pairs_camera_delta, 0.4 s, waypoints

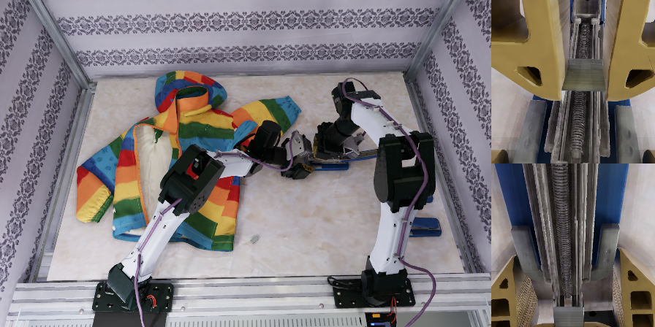R 211 -32 1039, -37 47 80, -1 86 -51, 10. L 197 -8 1085, 93 13 34, 6 87 -50, 59. Camera 953, -1 -49 -87

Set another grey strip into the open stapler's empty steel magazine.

R: position x=+0 y=+1 z=+8 rotation rx=+0.4 ry=+0.1 rz=-0.1 grip=-10 | L: position x=-1 y=+4 z=+1 rotation rx=-0.6 ry=-0.3 rz=+0.9 grip=-14
